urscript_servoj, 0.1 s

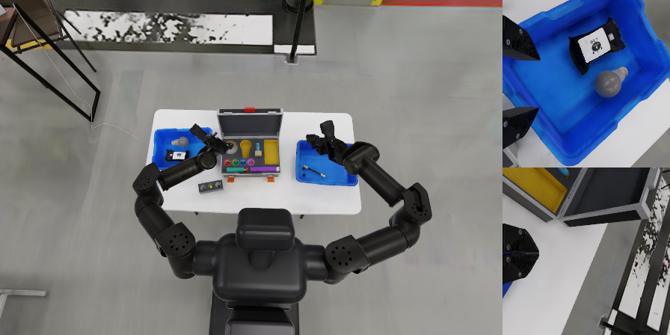R joints -77 -67 86 -102 -84 30 -5, 569 -233 201, 61 37 -71, 52 -86 0, 0. L joints -66 45 -84 -99 130 -25 90, 509 289 129, 23 42 -88, 85 -52 -3, 57. Camera 26 19 1330, 31 2 -95, 5 -100 0
servoj([-1.3419, -1.1666, 1.5083, -1.7787, -1.4722, 0.5295, -0.0874]) # right
rq_move(255) # right
servoj([-1.1483, 0.7876, -1.4619, -1.7207, 2.2726, -0.4380, 1.5691]) # left
rq_move(116) # left

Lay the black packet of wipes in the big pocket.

servoj([-1.1373, 0.8150, -1.4563, -1.6791, 2.2827, -0.4935, 1.5658]) # left
rq_move(98) # left
